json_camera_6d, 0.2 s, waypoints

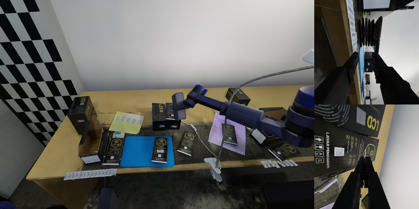R 111 22 887, -12 10 99, -11 -99 9, 1. L -216 372 675, -4 -64 77, 1 -77 -64, 21. Base. Camera 744, 1 -77 -64
{"right": {"position": [0.111, 0.022, 0.887], "rotation": [-0.987, 0.097, -0.131, -0.108, -0.990, 0.085], "gripper": 0.001}, "left": {"position": [-0.216, 0.372, 0.675], "rotation": [-0.999, 0.019, -0.035, 0.008, -0.771, -0.637], "gripper": 0.021}, "base": [0.000, 0.000, 0.000]}

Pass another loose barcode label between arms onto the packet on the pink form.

{"right": {"position": [0.110, 0.027, 0.892], "rotation": [-0.986, 0.094, -0.137, -0.107, -0.990, 0.088], "gripper": 0.000}, "left": {"position": [-0.219, 0.382, 0.693], "rotation": [-0.999, 0.017, -0.029, 0.005, -0.773, -0.634], "gripper": 0.022}, "base": [0.000, 0.000, 0.000]}
